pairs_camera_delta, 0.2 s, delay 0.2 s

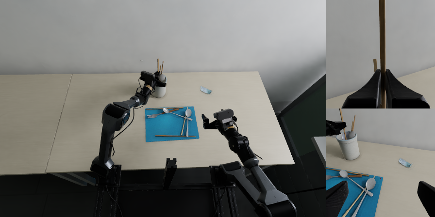R 253 29 919, -24 -53 81, 97 -22 15, 100. L -31 -215 1116, 41 -75 52, 91 32 -25, 6. Camera 1046, 2 -51 -86

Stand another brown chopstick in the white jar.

R: position x=+0 y=+0 z=+0 rotation rx=+0.1 ry=+0.0 rz=+0.1 grip=+1 | L: position x=+0 y=+14 z=+19 rotation rx=-0.2 ry=+0.3 rz=+0.0 grip=-6
